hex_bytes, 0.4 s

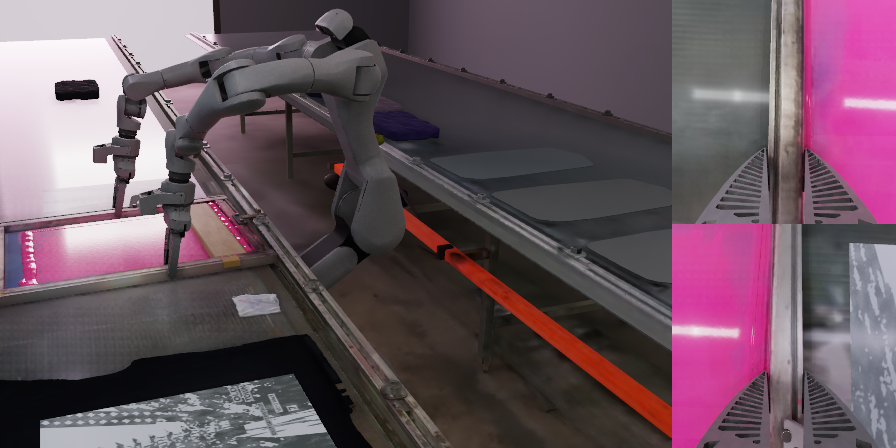R -703 801 2333, -20 98 -8, -39 0 92, 44. L -439 804 1868, -15 99 -6, -39 0 92, 45. Base. Camera 833, 0 34 94, 100 0 0

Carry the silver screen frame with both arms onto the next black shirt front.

7FE7E074E80F7DA7F8FFF8037E473D8097E9813FEF800800800
